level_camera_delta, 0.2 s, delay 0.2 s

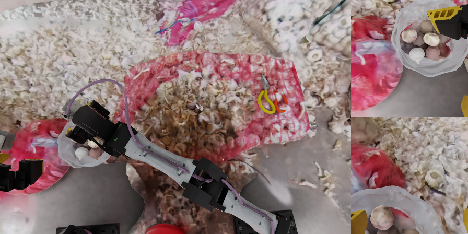R -325 614 219, -77 48 42, 48 0 88, 85. L -408 513 66, 8 87 49, 99 -1 -15, 94. Camera 789, 0 94 34, 100 0 0

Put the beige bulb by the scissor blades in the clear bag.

R561475541495513492509 L500500500500500500501
